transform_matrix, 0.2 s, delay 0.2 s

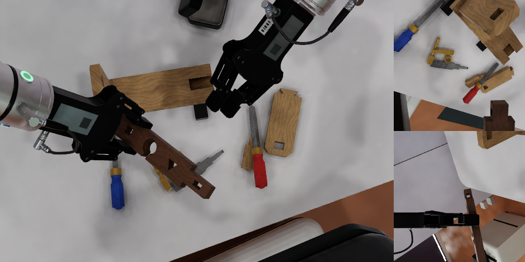R 283 -40 325, -41 82 -40, -33 -54 -77, 22. L 300 68 279, -33 -53 -78, 52 -79 32, 30. Camera 163 46 923, 17 -7 -98, -41 -91 0
right matrix: 0.850 -0.328 -0.412 0.283 0.186 -0.544 0.818 -0.040 -0.493 -0.772 -0.402 0.325; gripper: 0.022
left matrix: 0.786 0.524 -0.328 0.300 0.303 -0.789 -0.534 0.068 -0.539 0.321 -0.779 0.279; gripper: 0.030

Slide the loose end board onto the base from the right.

right matrix: 0.860 -0.450 -0.240 0.306 -0.009 -0.484 0.875 -0.124 -0.510 -0.751 -0.420 0.313
left matrix: 0.564 0.807 -0.178 0.351 0.725 -0.586 -0.361 0.041 -0.395 0.074 -0.915 0.228; gripper: 0.000
